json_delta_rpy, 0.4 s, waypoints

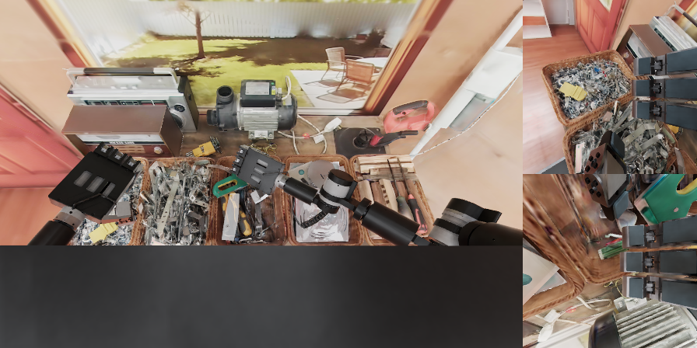R 444 5 59, 39 -33 -86, -88 -41 -24, 17, tips -111 -69 128, -92 -89 120, -68 -108 122, -47 -128 116. L 281 348 255, -5 38 -92, 94 34 9, 41, tips -112 65 131, -107 111 131, -84 131 131, -61 150 124. Base. Head 0 63. Camera 42 0 864, 45 -1 -89, 0 -100 1

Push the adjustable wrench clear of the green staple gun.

{"right": {"position": {"x": -0.6, "y": -3.5, "z": -1.8}, "rotation": {"roll": -0.3, "pitch": -0.1, "yaw": 0.1}, "grip": 0.14, "thumb": {"thumb_x": 0.3, "thumb_y": 0.0, "thumb_z": 0.1}, "index": {"index_x": 0.0, "index_y": -0.1, "index_z": 0.6}, "middle": {"middle_x": -0.1, "middle_y": -0.2, "middle_z": 0.1}}, "left": {"position": {"x": -0.2, "y": 0.1, "z": -0.2}, "grip": 0.35, "thumb": {"thumb_x": -0.5, "thumb_y": 0.3, "thumb_z": -0.3}, "index": {"index_x": 0.3, "index_y": -0.3, "index_z": -0.1}, "middle": {"middle_x": 0.1, "middle_y": -0.1, "middle_z": 0.0}, "ring": {"ring_x": 0.2, "ring_y": -0.3, "ring_z": 0.0}}}
